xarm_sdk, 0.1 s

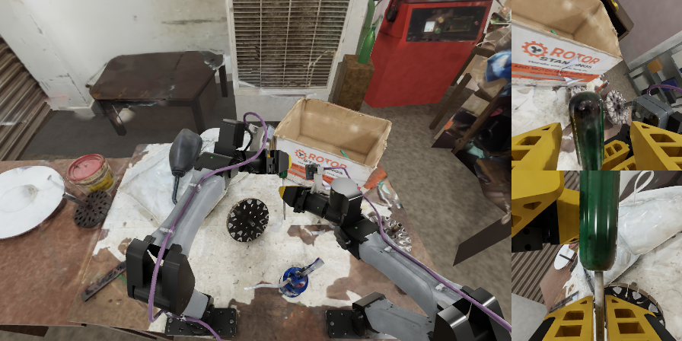R 300 -5 247, 57 80 -18, 52 -53 -67, 5. L 356 1 302, 34 -84 -42, -53 -54 65, 52. Camera -106 60 840, 62 2 -78, 2 -100 -1
right.set_servo_cartesian([299.5, -5.1, 247.1, -105.4, -45.9, -24.5])
right.set_gripper_position(50)
left.set_servo_cartesian([355.6, 1.4, 302.2, 122.8, -39.1, 0.2])
left.set_gripper_position(476)

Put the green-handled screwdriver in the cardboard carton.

right.set_servo_cartesian([305.1, -7.7, 250.1, -108.4, -48.0, -22.7])
right.set_gripper_position(0)
left.set_servo_cartesian([346.6, 20.0, 309.1, 122.8, -38.4, 0.2])
